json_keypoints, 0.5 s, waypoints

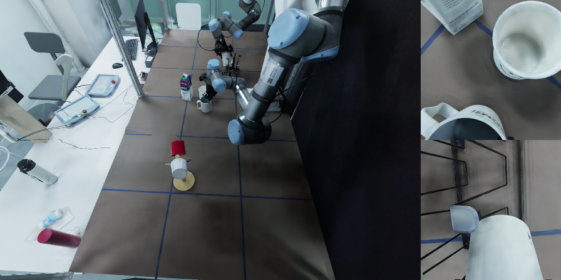R 285 -407 128, -40 -11 -91, 90 -23 -37, 88. L 414 114 95, 8 -11 -99, -79 -62 0, 5. Camera 377 1132 1020, 2 -57 -82, -100 -4 1
{"right": {"points": [333.2, -393.8, 237.2, 236.3, -394.6, 148.4, 333.0, -418.9, 108.2]}, "left": {"points": [404.4, 127.5, 213.9, 404.2, 106.3, 95.1, 424.2, 122.0, 95.0]}}

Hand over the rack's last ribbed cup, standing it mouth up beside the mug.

{"right": {"points": [331.9, -396.9, 247.0, 257.1, -403.3, 148.9, 309.6, -416.6, 127.2]}, "left": {"points": [405.2, 129.7, 218.8, 392.4, 99.0, 100.2, 436.2, 133.2, 99.6]}}
